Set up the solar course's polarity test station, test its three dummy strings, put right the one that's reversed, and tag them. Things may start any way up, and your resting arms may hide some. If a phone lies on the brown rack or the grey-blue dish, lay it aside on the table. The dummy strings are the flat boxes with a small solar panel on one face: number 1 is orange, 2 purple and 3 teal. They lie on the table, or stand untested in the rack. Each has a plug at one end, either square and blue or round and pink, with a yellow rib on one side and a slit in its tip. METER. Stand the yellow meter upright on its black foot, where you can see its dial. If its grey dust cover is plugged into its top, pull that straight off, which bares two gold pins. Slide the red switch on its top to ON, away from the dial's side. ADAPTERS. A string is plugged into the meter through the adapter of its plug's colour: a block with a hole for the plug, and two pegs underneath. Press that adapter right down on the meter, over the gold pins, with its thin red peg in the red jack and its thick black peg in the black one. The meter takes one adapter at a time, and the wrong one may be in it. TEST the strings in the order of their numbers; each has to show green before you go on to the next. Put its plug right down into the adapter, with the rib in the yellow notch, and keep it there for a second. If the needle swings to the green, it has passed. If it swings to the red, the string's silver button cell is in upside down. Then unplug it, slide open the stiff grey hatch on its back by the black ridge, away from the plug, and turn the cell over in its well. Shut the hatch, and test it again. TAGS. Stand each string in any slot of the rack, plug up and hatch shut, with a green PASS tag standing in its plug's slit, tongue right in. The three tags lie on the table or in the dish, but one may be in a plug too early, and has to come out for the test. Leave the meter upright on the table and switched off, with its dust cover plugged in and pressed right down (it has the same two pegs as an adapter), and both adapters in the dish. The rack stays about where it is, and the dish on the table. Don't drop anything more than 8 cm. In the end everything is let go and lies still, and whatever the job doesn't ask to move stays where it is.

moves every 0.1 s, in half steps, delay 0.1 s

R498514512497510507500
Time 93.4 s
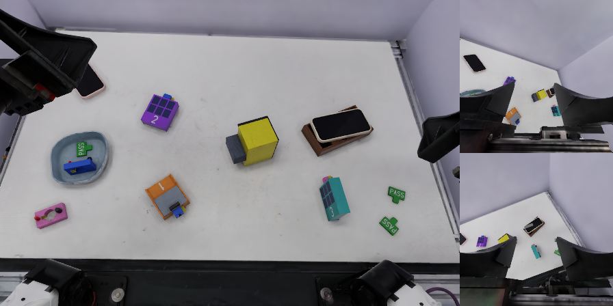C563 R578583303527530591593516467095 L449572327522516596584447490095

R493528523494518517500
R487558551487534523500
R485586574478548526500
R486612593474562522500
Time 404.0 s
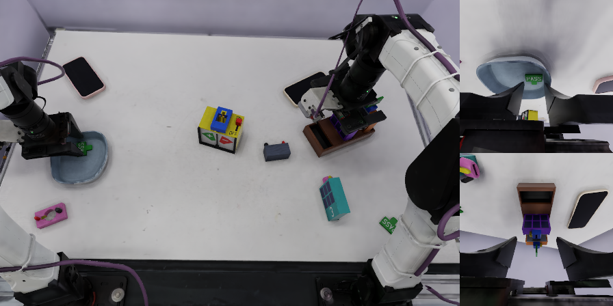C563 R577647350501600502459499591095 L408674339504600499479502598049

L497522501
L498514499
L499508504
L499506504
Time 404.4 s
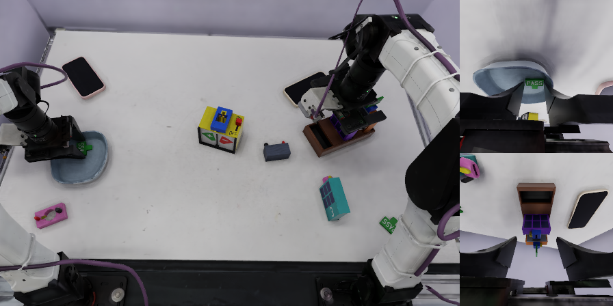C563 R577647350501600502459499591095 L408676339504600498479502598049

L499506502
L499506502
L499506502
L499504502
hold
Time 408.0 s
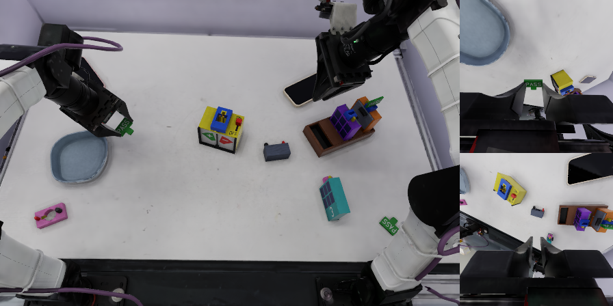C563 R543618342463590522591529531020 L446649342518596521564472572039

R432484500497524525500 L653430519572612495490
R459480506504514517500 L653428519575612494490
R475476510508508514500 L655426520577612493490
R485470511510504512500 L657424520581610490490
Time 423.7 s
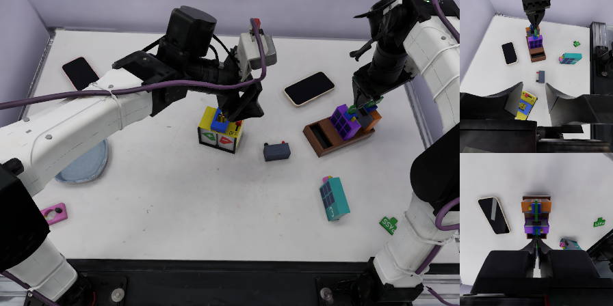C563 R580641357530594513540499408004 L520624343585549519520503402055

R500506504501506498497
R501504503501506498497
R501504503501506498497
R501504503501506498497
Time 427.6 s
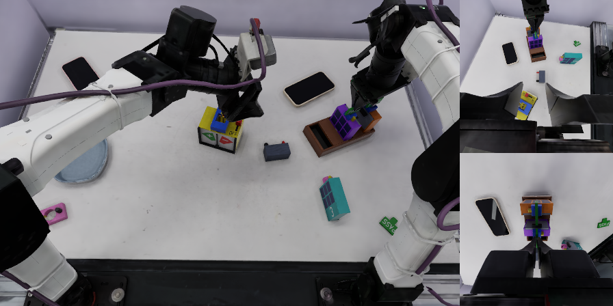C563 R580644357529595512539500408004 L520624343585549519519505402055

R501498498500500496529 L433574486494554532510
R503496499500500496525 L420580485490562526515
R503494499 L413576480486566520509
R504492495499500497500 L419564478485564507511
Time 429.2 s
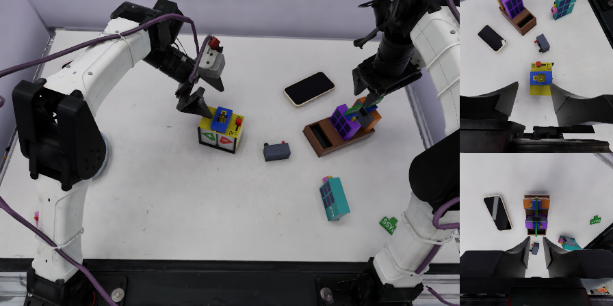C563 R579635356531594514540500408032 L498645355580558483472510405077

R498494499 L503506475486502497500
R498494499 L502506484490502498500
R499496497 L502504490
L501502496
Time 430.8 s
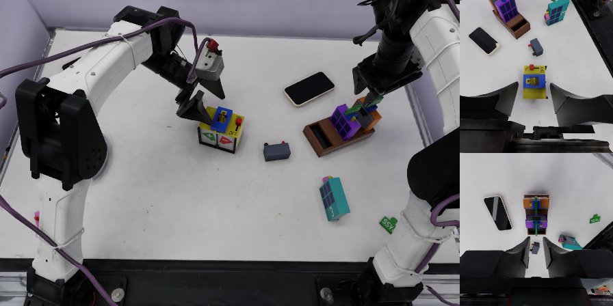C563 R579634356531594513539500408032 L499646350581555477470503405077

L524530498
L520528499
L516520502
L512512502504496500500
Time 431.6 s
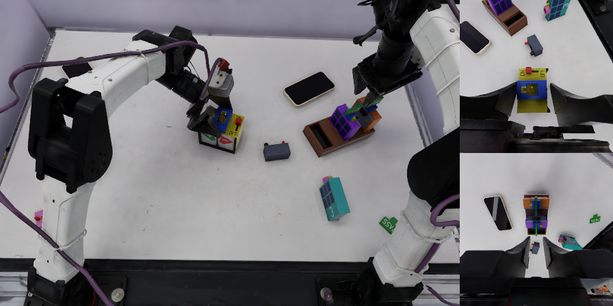C563 R579634356531594513539500408032 L503656348580555475469501405077

L499488502
L499488502
L499488502
L499488502
L499486502
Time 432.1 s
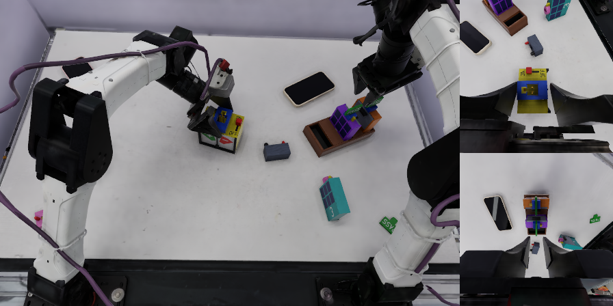C563 R579634356531594513539500408032 L504657348580555475470501405077

L499484502504498500460
L499484502504498500460
L500486500504500500460
L500486500502500501460
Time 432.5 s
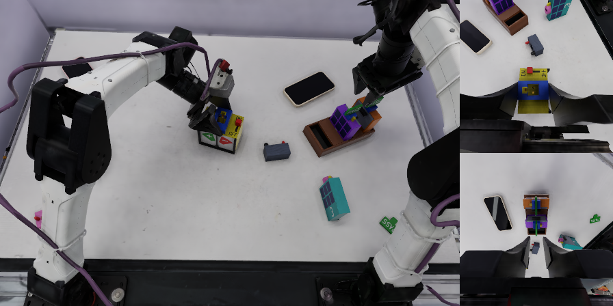C563 R579634356531594513539500408032 L504657348580555476471501404066

L500486500503500499460
L501486503
L501486503
L502488501
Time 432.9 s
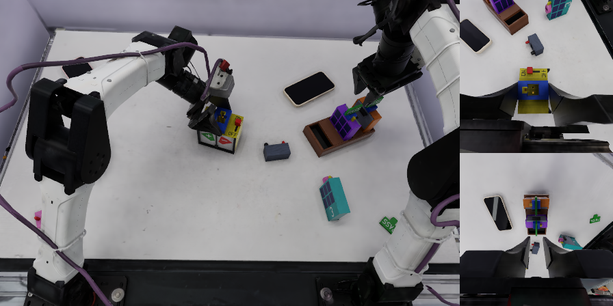C563 R579634356531594513539500408032 L503657348580555477471501404066

L502488501
L504488501
L504490501
L504492501
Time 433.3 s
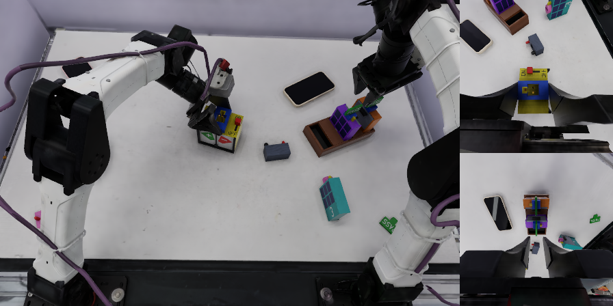C563 R579634356531594513539500408032 L503656348580556477471502404066

L504494501
L504494501
L504494501
L504494501
L504494501
L504494501
L503496499
hold
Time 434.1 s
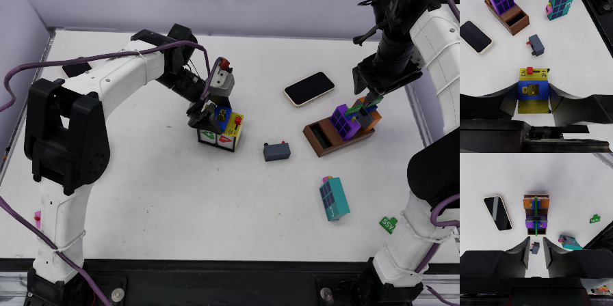C563 R579634356531594513539500408032 L503655349580556477471503404066

hold
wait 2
L501500498500500500514
L501500498500500500512
L499502497499500502512
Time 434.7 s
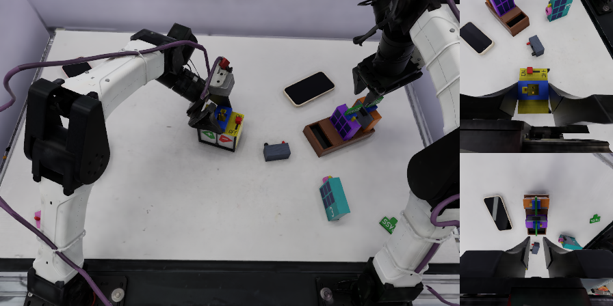C563 R579634356531594513539500408032 L504654349581554477471503404071

L496514499
L493532502496500509500
L493538502496498509500
L493538502496498509500
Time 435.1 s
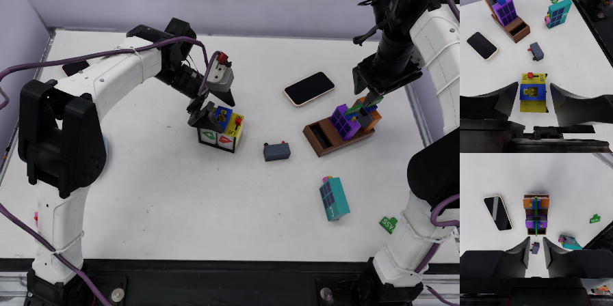C563 R579634356531594513539500408032 L505650348582552478470506405077

L492538504496498509500
L491538496494500511500
L490536492492500510500
L482516491491500507500
L476492491492502505500
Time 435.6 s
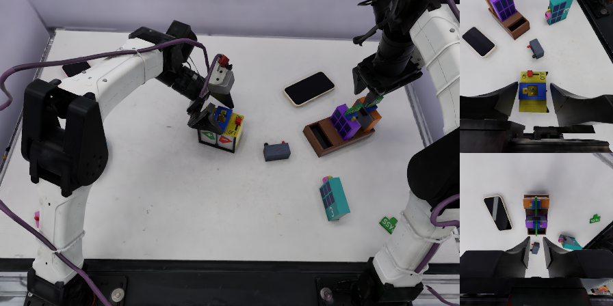C563 R579634356531594513539500408032 L504653348581554477471504404077

L470472495494502504500
L469458503
L467460513500500500500
L467468520502498501500
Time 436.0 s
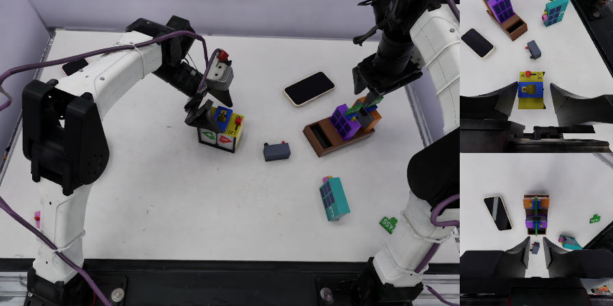C563 R579634356531594513539500408032 L502648348580555475469503405077

L473486515
L483498506
L487506501
L489508502
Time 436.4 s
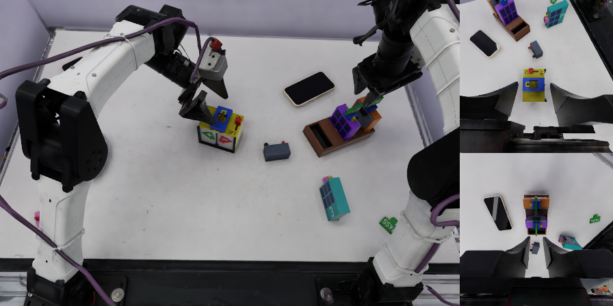C563 R579634356531594513539500408032 L500644350580555477470504405077

L490508503
L492508505
L492506505
L492504505
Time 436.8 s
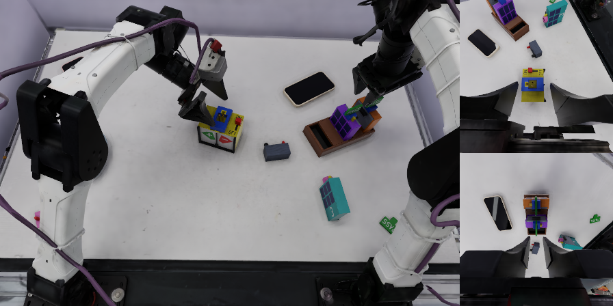C563 R579634356531594513539500408032 L500645349580555476469503405077

L494500504
L499496502
L502496501
L503496499
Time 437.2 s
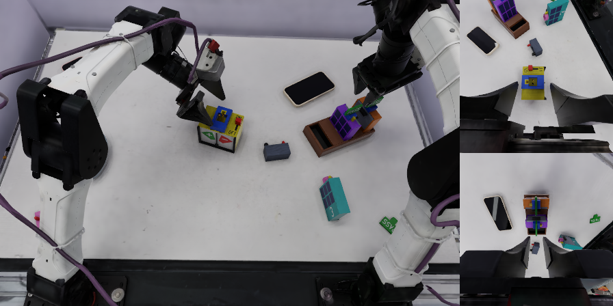C563 R579634356531594513539500408032 L499646350580555476470503405077

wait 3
L500512504504500500500
L498524512506500500500
L502534511506500500500
L507538509
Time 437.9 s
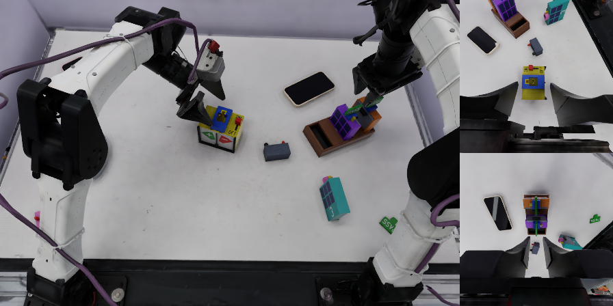C563 R579634356531594513539500408032 L498646350580555477470503405077

L511540504
L515540501
L515538495498500499500
L515534489497500501500
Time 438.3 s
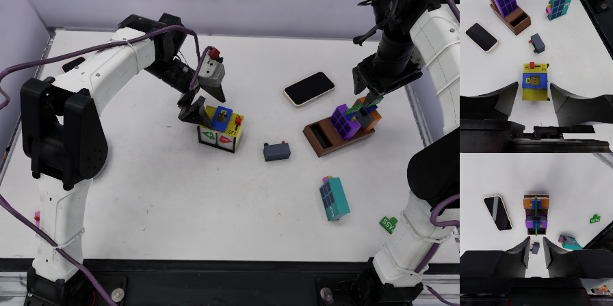C563 R579634356531594513539500408032 L499651351580556478470505405077

L515524489
L512516492
L508506495
L505504498
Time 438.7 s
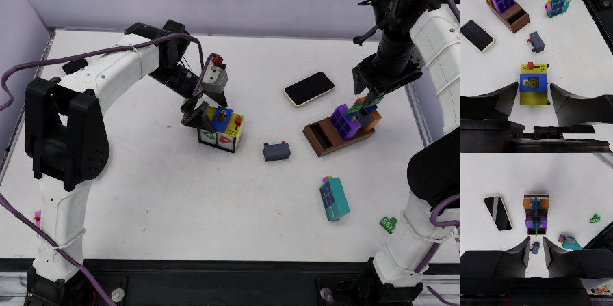C563 R579634356531594513539500408032 L500654350580556477470504405077

L504504495
L504504495
L502504494
L503498497
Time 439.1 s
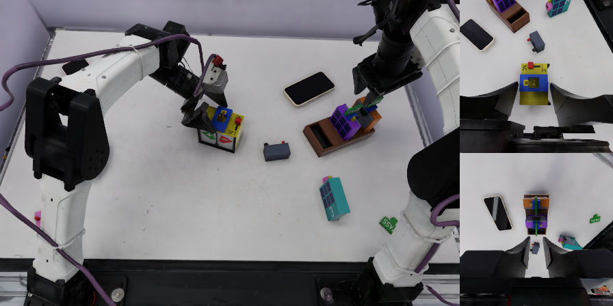C563 R579634356531594513539500408032 L500655350580556477470504405077

L503496499500500500460
L503492499501500498460
L500494500501500498460
L500494500501500498460
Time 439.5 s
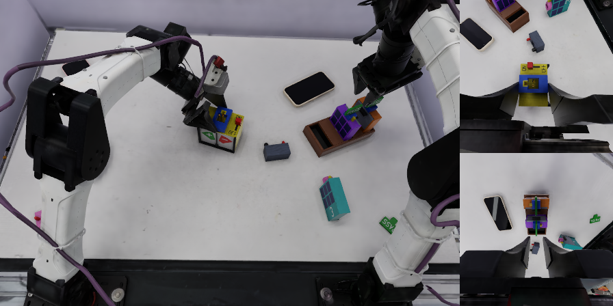C563 R579634356531594513539500408032 L500656350580556477470503405066

L500494500501500498460
L500494500501500498460
L501494498
L501494498
L501494498
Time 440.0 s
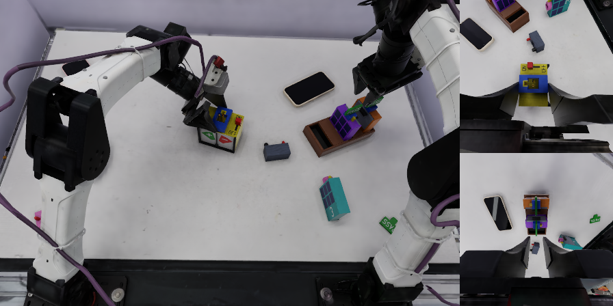C563 R579634356531594513539500408032 L500656350580556477470503405066

L500494500
L500494500
L500494500
L500494500
L500494500
L500494500
L500494500
L502494501
L502494501
L502494501
L502494501
L502496501
L502494501
L502496501
L500496500500500500514
L502496501500502500512
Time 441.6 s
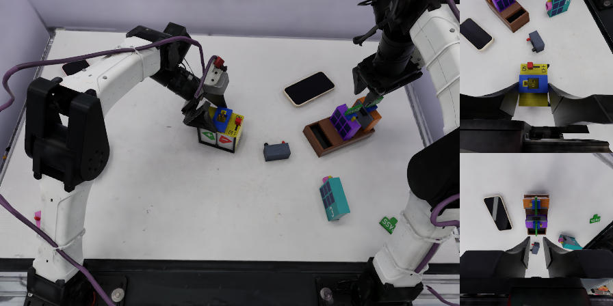C563 R579634356531594513539500408032 L500656350580556477470503405066

L500496500500500500512
hold
hold
L500506500
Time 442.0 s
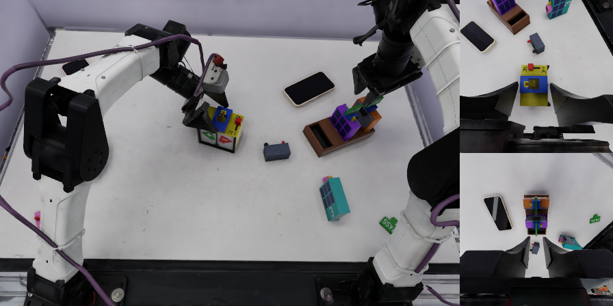C563 R579634356531594513539500408032 L501654350580555477470504405077

L500508500
L500508500
L497508497
L496508492497502503500
L486496491494502504500
L478484490492502504500
L472468496495502502500
L470464501
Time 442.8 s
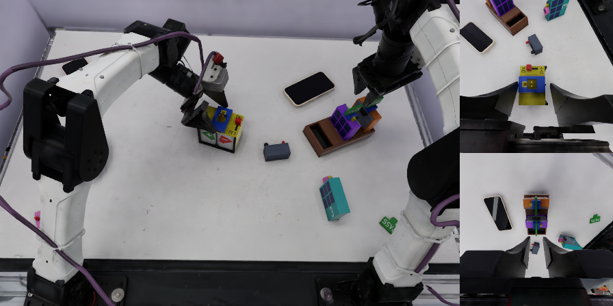C563 R579634356531594513539500408032 L500652349580556476469503405077

L468470511499500502500
L471480519500498500500
L479502511
L485520505492500504500
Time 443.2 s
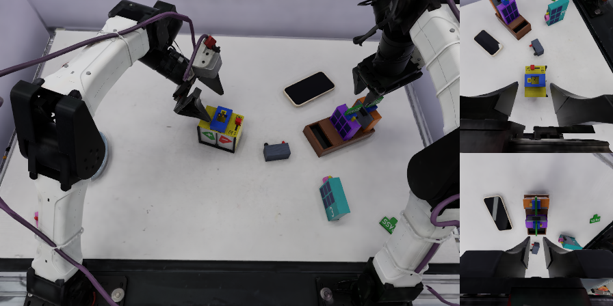C563 R579634356531594513539500408032 L497642352581555479470508405077

L491532501490500503500
L493534502492500504500
L495536502492500504500
L495536502492500504500
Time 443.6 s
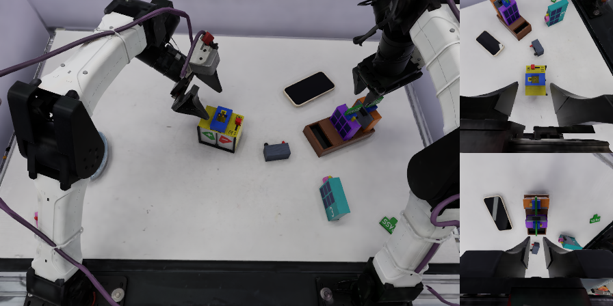C563 R579634356531594513539500408032 L496641351580555479470508405077

L495534502492500504500
L493526502493500502500
L494514500
L496500500
